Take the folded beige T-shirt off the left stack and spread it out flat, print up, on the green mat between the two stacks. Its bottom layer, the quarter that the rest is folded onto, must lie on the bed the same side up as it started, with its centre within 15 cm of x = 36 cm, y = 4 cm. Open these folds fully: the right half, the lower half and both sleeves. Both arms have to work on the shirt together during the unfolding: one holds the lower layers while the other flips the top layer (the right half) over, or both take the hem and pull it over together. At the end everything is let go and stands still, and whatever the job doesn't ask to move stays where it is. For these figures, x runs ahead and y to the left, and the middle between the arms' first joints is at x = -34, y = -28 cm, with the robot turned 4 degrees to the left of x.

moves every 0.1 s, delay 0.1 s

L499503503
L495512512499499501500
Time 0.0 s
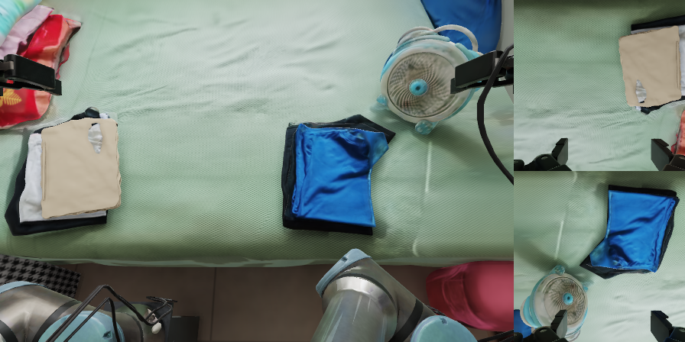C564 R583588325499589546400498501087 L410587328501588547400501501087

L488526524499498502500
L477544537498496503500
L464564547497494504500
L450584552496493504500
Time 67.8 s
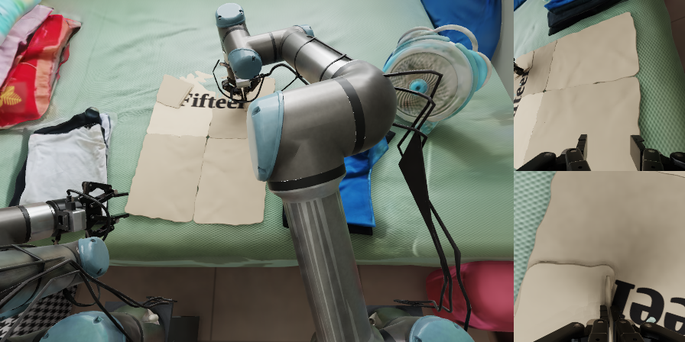C564 R484699418503600501402503481006 L410677313550575544501551414049

R501477499502500523495
R503473500503500525495
R504472500503500526495
R506472500503500527495
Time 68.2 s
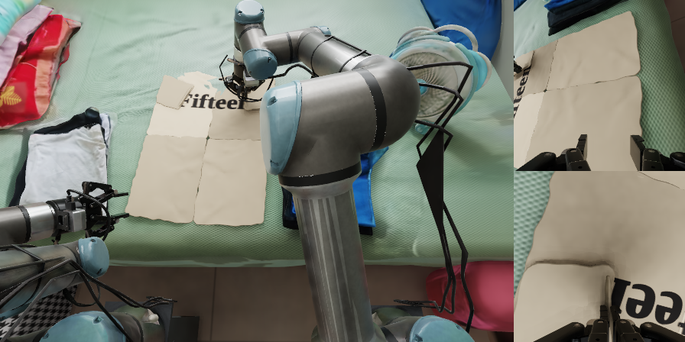C564 R484695417486599502403486481006 L410677313550575544501551414049

R507471500503500527495
R508474501503500525495
R508476501503500522495
R506481501502500516495
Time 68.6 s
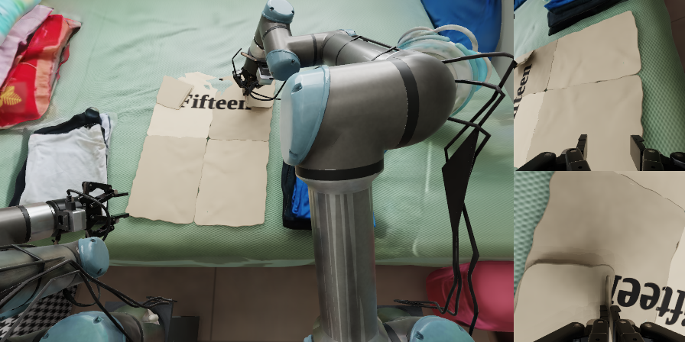C564 R485690417465594504408466480006 L410677313550575544501551414049

R504486501502500511495
R502490501501500506495
R501493501501500503495
R501494502
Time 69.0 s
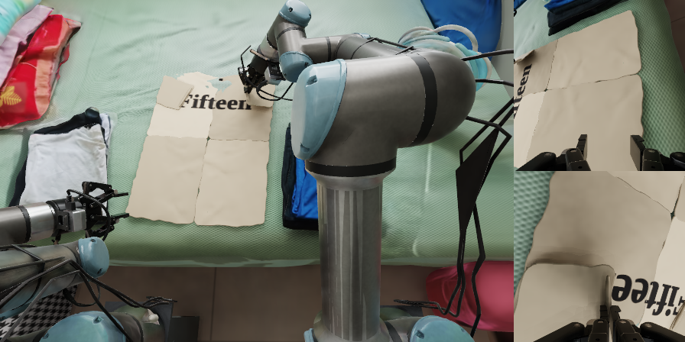C564 R486687417455589505412457480006 L410677313550575544501551414049

R501495502
R501495502
R501497501
R500498501
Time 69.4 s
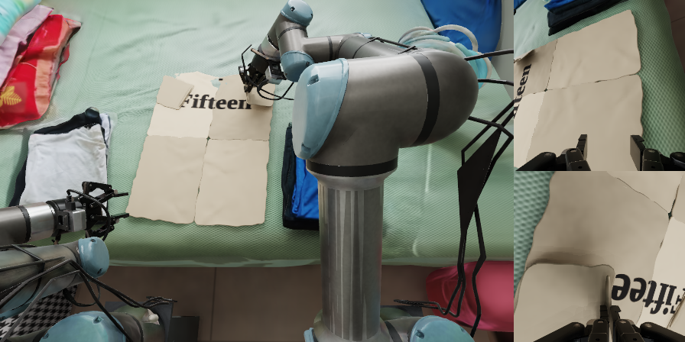C564 R487686417454589505413456480006 L410677313550575544501551414049

hold
hold
hold
R503496500501500507495 L500499502500501500474
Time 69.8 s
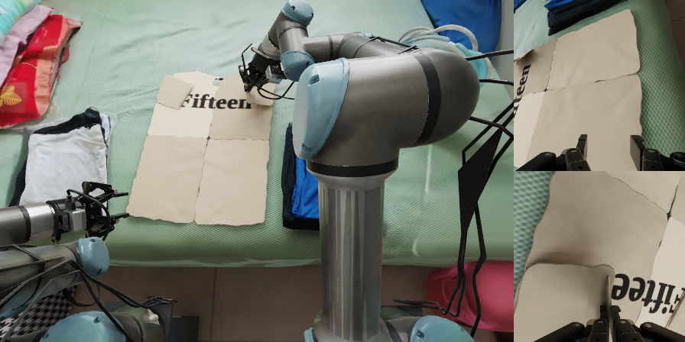C564 R487686417454589505413456480006 L410677313550575544501551414049

R506490499501500513495 L500499503500501500474
R509486499502500519495 L501498507500503501474
R512483498502500523495 L502497510501504502490
R514482498502499525495 L503497515501506503489
